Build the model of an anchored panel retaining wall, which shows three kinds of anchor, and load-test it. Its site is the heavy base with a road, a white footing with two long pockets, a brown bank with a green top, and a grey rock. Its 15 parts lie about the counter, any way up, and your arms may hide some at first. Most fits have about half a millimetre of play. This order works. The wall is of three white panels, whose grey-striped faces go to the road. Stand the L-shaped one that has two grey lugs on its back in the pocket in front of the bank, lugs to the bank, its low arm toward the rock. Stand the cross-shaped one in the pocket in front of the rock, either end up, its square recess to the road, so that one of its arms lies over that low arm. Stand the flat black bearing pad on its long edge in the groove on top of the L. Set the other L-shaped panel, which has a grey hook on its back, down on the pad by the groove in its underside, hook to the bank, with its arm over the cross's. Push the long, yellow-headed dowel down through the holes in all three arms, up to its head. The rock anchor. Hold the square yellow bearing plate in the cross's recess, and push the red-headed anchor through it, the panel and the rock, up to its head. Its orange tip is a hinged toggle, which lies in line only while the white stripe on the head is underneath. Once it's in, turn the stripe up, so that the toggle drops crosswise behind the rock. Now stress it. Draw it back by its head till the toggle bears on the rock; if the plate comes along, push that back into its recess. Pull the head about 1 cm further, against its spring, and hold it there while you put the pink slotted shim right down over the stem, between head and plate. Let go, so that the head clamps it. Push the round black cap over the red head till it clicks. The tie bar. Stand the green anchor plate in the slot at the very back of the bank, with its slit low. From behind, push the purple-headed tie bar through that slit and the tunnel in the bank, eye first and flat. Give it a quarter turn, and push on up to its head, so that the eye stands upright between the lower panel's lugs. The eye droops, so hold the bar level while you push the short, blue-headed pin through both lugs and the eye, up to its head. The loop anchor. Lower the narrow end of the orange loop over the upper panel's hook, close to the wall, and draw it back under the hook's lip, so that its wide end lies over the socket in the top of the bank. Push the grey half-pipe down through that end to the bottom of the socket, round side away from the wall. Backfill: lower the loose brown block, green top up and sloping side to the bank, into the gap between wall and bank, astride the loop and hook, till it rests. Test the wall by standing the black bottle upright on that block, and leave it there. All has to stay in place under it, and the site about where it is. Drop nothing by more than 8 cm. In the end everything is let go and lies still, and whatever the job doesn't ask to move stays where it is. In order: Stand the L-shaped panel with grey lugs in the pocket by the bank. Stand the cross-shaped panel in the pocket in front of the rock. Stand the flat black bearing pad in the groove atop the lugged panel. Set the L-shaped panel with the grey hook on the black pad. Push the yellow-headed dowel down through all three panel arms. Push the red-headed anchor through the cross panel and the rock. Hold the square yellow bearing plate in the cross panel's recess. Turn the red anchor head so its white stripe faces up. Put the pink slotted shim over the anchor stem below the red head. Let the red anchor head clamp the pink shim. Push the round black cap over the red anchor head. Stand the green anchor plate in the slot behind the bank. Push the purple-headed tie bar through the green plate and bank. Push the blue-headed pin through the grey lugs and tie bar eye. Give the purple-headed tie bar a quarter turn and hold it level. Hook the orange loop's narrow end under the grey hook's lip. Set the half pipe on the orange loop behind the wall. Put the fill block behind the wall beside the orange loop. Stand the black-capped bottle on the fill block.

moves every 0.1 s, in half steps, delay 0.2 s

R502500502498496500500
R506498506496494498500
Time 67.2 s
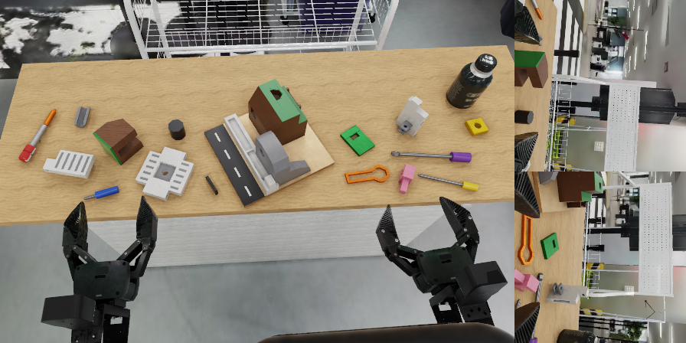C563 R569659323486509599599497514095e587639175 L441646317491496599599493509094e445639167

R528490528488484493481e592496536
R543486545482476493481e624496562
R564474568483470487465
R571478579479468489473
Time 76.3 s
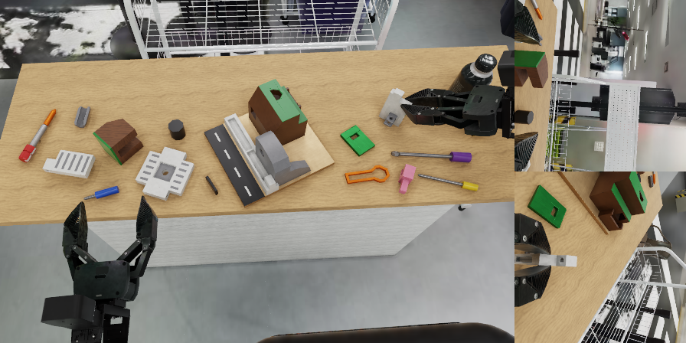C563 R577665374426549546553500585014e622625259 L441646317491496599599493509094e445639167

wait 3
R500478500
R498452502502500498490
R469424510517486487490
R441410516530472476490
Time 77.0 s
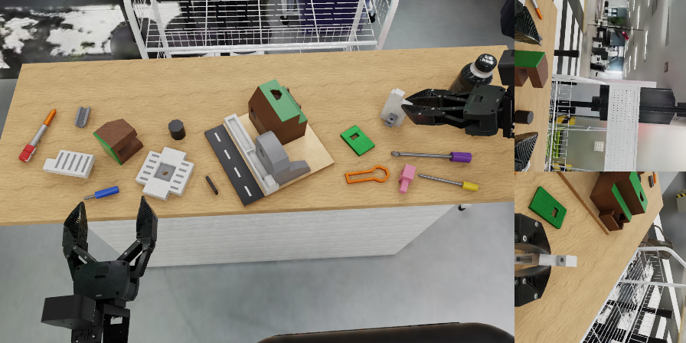C563 R577663374427550546553501585014e622624259 L441646317491496599599493509094e445639167

R407416510536462470490
R393426507538458468490
R378436498540454471490
R376442494540454471490
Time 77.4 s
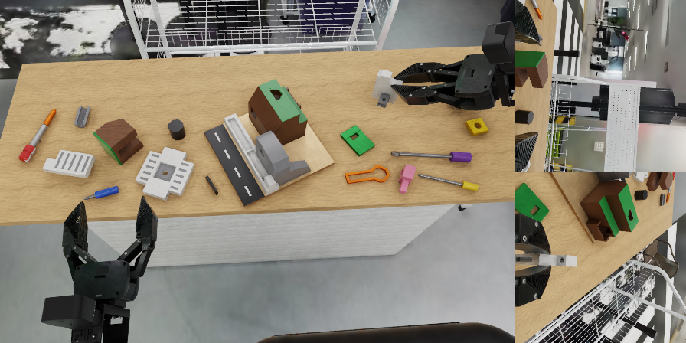C563 R565649376428555542533475591014e621620264 L441646317491496599599493509094e445639167

R377450486540454469490
R375450484542452467490
R373458476544450467490
R376464472544448465490
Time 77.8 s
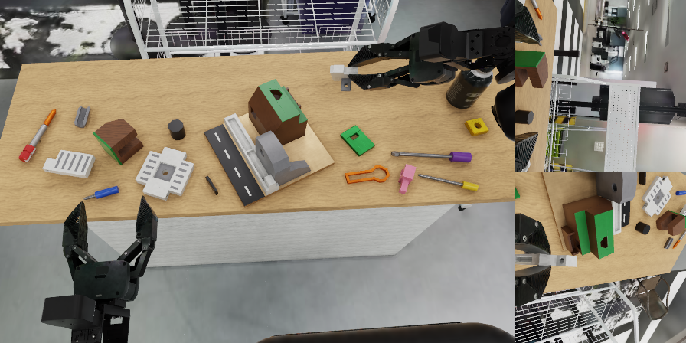C563 R541639375429562535494446584014e615617273 L441646317491496599599493509094e445639167

R380478466545444461490
R382482464547442461490
R396496463543444459490
R406504464543446457490
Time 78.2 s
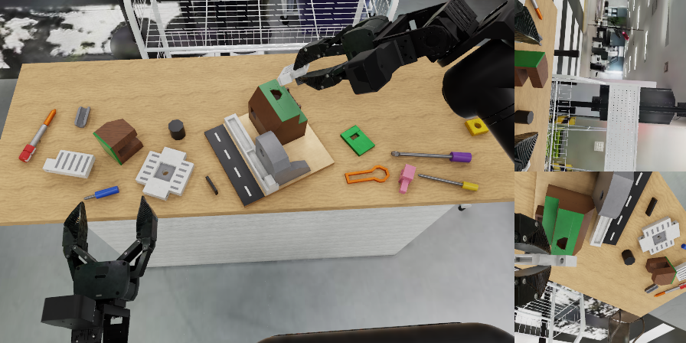C563 R516635369435570530449431552014e605611282 L441646317491496599599493509094e445639167

R422516467541446455490
R430524465539446452490
R448538472539450452490
R458546475537452452490
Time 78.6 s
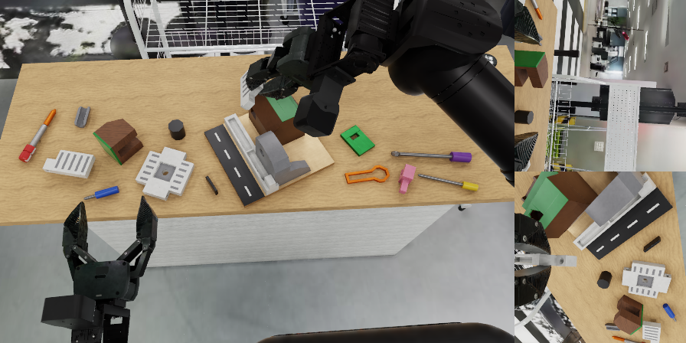C563 R498638362449581530416446504014e592603290 L441646317491496599599493509094e445639167

R481564481534456448490
R493574484534456448490
R511576491525468462490
R517570489516480473490
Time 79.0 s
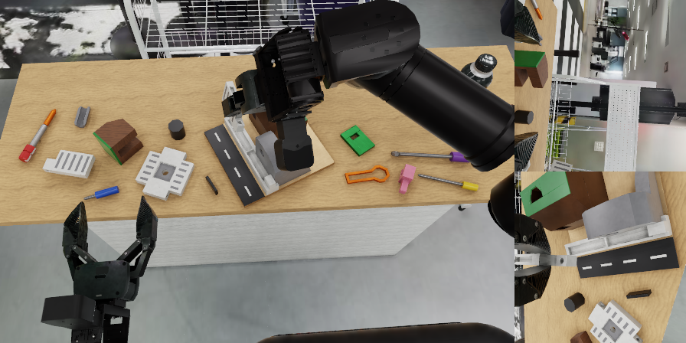C563 R492650358470587539408484463014e581597294 L441646317491496599599493509094e445639167

R513538493507490486490
R499512492
R494494500
R496494500
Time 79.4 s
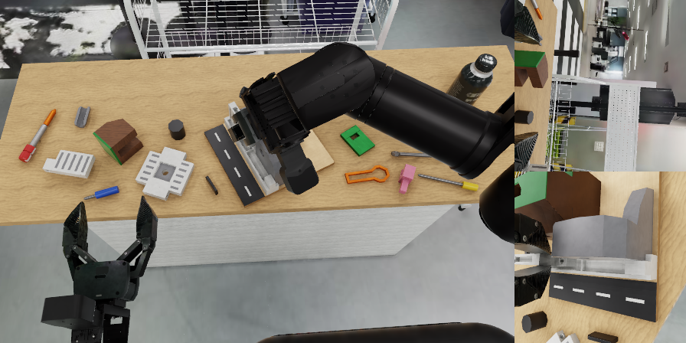C563 R495662356479587544413504451014e578598294 L441646317491496599599493509094e445639167

R496496498
R496496500
R498496500
hold
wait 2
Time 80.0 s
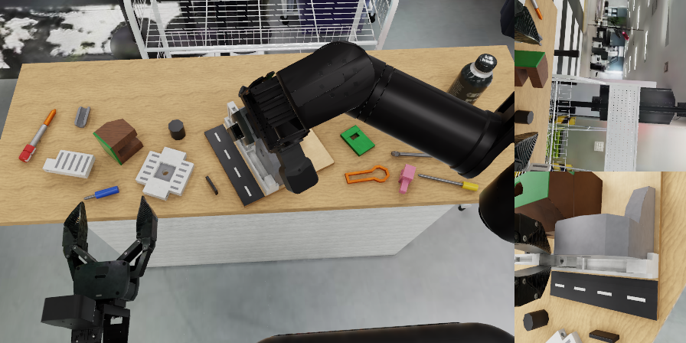C563 R494661356479587544413504451014e578598294 L441646317491496599599493509094e445639167

hold
R498498498502502498490
R498496498502504496490
R496504496
R498514498
R504516498
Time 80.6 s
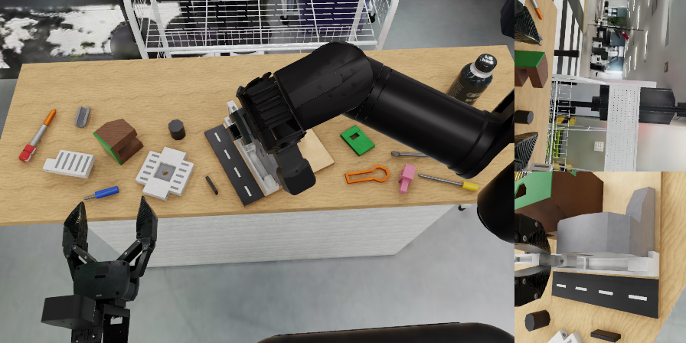C563 R494660356480587545413505452014e578598294 L441646317491496599599493509094e445639167

R502514498
R502512500
R502512500
R502512498e504492502
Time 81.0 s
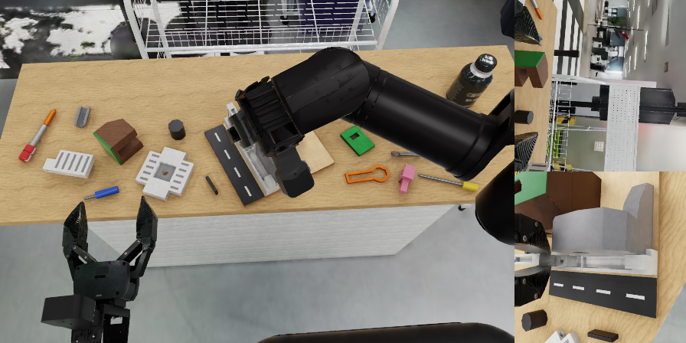C563 R494662356481587546413506452014e577599294 L441646317491496599599493509094e445639167

R502512500e504492502
R504510502
R502508502
R502506500
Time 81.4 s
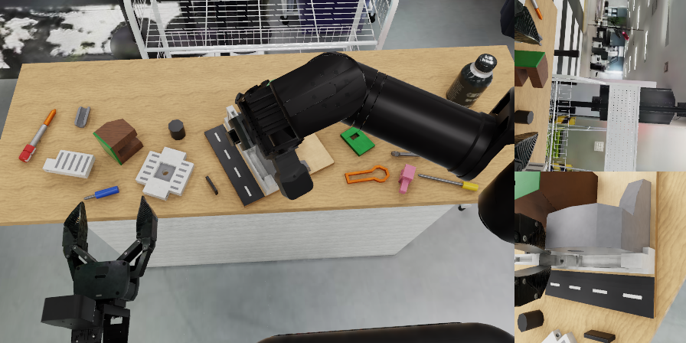C563 R494664356481587545413506452014e578598294 L441646317491496599599493509094e445639167

R502506500
R502504500
R502504500
R502504500
R502504500
R502504500
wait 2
R502498500
R502494502
R502496500
R502498498
R500498496
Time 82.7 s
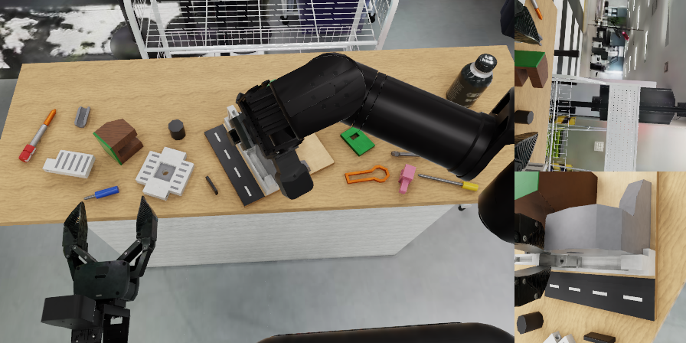C563 R494664356481587545412506452014e578598294 L441646317491496599599493509094e445639167

R498500496
R496500498
R494500500
R496500502
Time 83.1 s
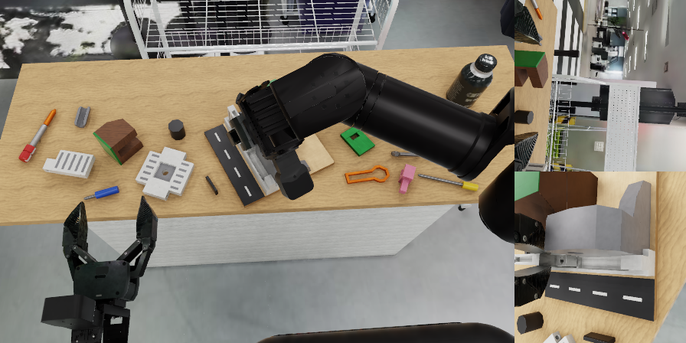C563 R494664356481587546412506452014e578598294 L441646317491496599599493509094e445639167

R498500502
R500500502
R500498502e502484504
R502498502e504484504
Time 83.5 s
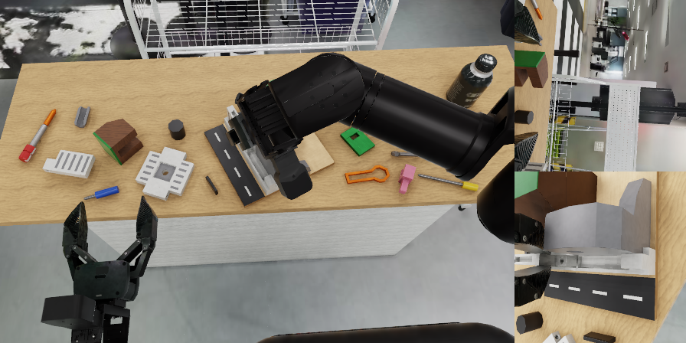C563 R494664356481587545412506452014e577598294 L441646317491496599599493509094e445639167

R504496500
R504496500
R502496500
R502498500
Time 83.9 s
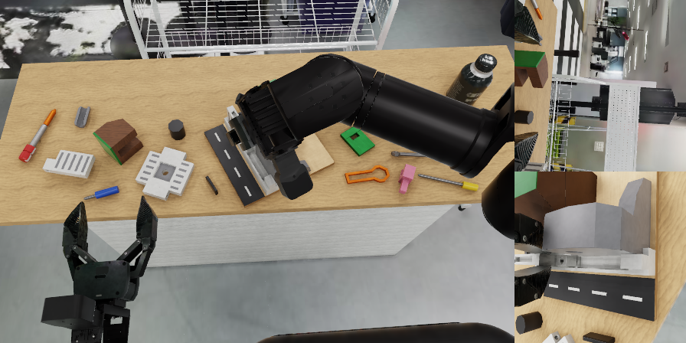C563 R494664356481587545412505452014e578597295 L441646317491496599599493509094e445639167

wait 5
R500496500
R500496500
R500498498
R500504498
R500504498
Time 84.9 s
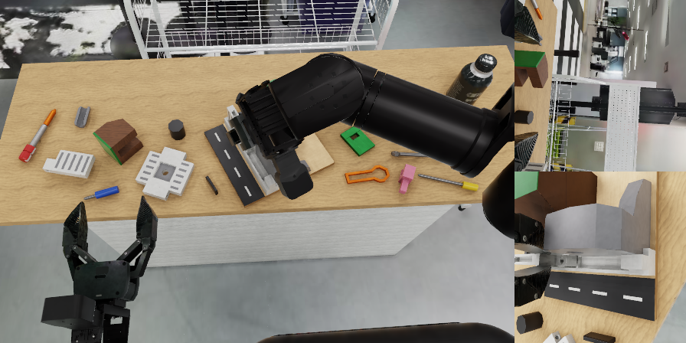C563 R494664356481587545412506452014e578596295 L441646317491496599599493509094e445639167

R500504498
R500504498
R500504498
R500504498
R500504498
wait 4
R502498500
R504494502500502498490
R504496500
R502498498
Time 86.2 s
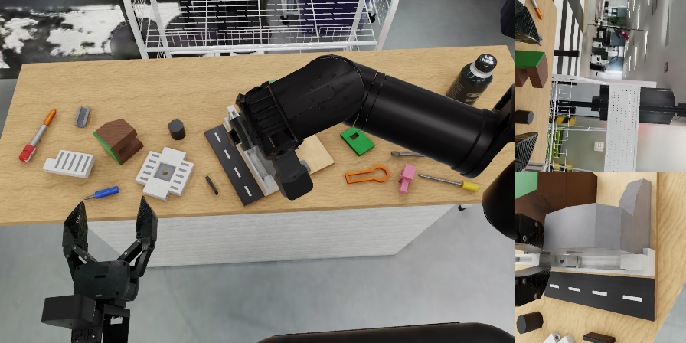C563 R494664356481587546412506452014e578597295 L441646317491496599599493509094e445639167

R500500496
R496500496
R494502498
R494502500
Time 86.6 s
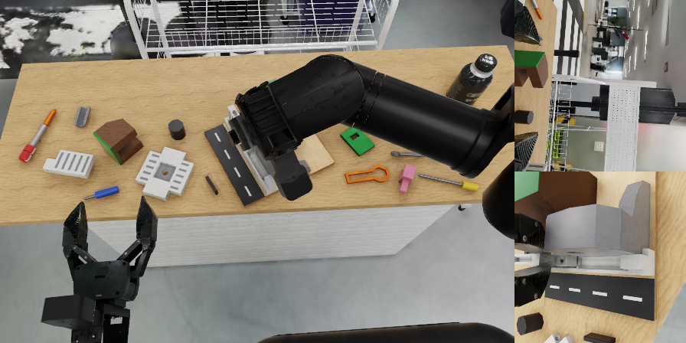C563 R494664356482587546412507453014e578597295 L441646317491496599599493509094e445639167

R494502502
R496500504
R500500504e498486504
R502498504e502486502
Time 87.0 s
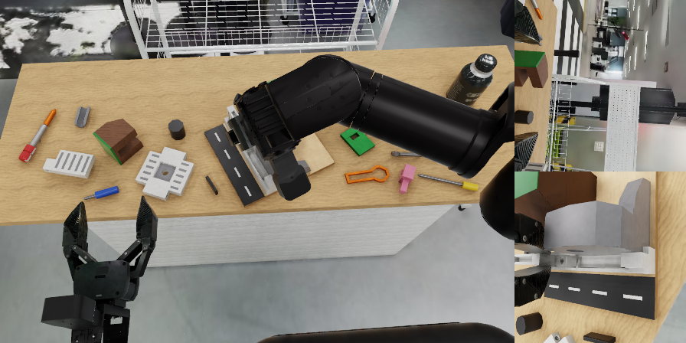C563 R494664356482587546412506453014e577597295 L441646317491496599599493509094e445639167

R504494502
R504494500
R504496502
R504496502
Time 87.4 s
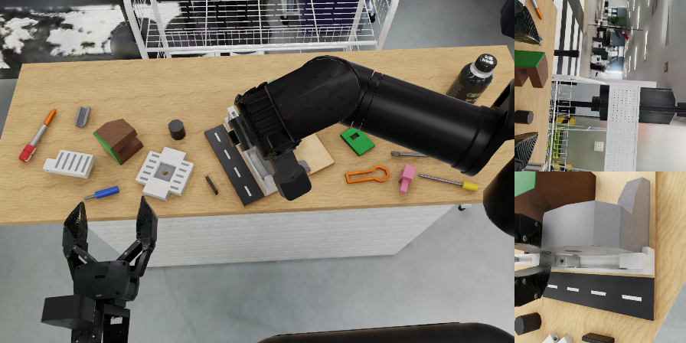C563 R494665356482587546412506453014e578595295 L441646317491496599599493509094e445639167

R504496502
R504496502
R504496502
R504496502
R504496502
R504496502
R502496502
R498496500
R500498500
R500500500
hold
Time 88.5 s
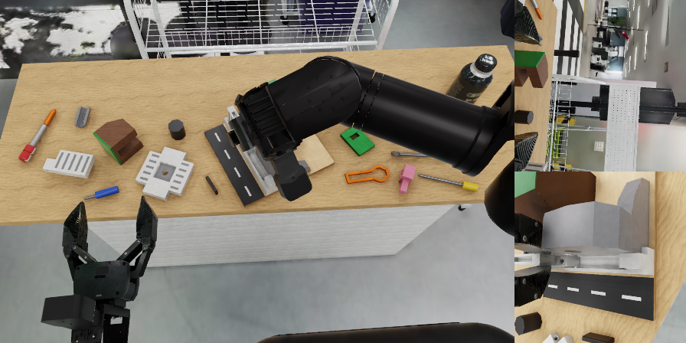C563 R494665356482587546412506453014e578595295 L441646317491496599599493509094e445639167

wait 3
R500500500500500500517 L502502502493508508500
R500500500500500500517 L504502504489516515500
R500500500500500500515 L507500509482526527500e403468508
R498498502500500500507 L513504513476532532500e386462521
R500484494 L519502519473538538500
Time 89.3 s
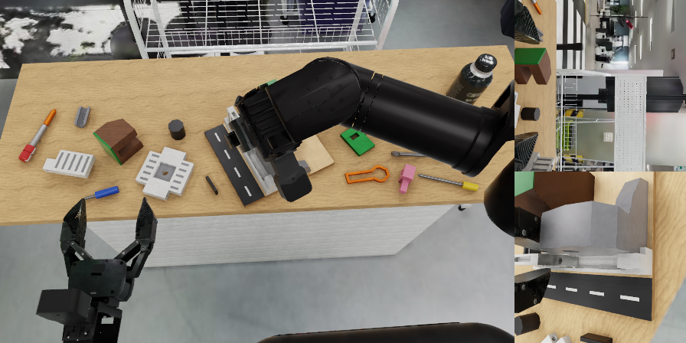C563 R494665356482587546412507453026e578595295 L442647318500502600600501500094e438637168

R505470488 L521506521473540540500
R505456482 L518502525473542542500
R507448478 L520504527473542542500
R511436483504496506500 L520502529473542542500
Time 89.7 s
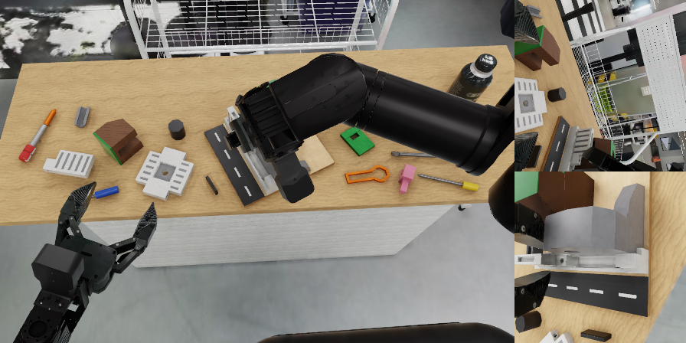C563 R495662353483588545412507453030e580594295 L446651321524526594592524470094e414629177

R517426489507494511500 L520506527473540542500
R532424496511494517500 L516508529473540542500
R540426497513492521500 L520514527471542542500
R546440501513492521500 L512512527478534535500
